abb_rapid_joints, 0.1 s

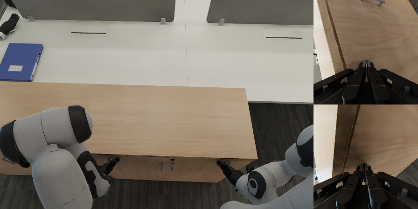R joints -43 36 8 -158 121 127 -153, 310 -277 355, 65 44 -62, -51 -35 -79, 1. L joints 14 36 11 -160 -127 114 -125, 309 263 353, 64 -44 -62, -52 35 -78, 1. Camera 51 40 1504, 46 2 -89, 3 -100 0
T_ROB_R: MoveAbsJ [-43.0,35.7,8.0,-158.0,120.9,126.7,-152.6], vmax, fine, tool0;
T_ROB_R: g_MoveTo 1.4;
T_ROB_L: MoveAbsJ [14.1,35.8,11.1,-160.4,-127.0,114.2,-124.5], vmax, fine, tool0;
T_ROB_L: g_MoveTo 1.4;

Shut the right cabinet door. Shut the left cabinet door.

T_ROB_R: MoveAbsJ [-42.9,35.8,7.9,-157.6,120.6,126.6,-152.2], vmax, fine, tool0;
T_ROB_R: g_MoveTo 0.4;
T_ROB_L: MoveAbsJ [14.2,36.0,11.1,-160.1,-127.2,113.9,-124.5], vmax, fine, tool0;
T_ROB_L: g_MoveTo 0.0;
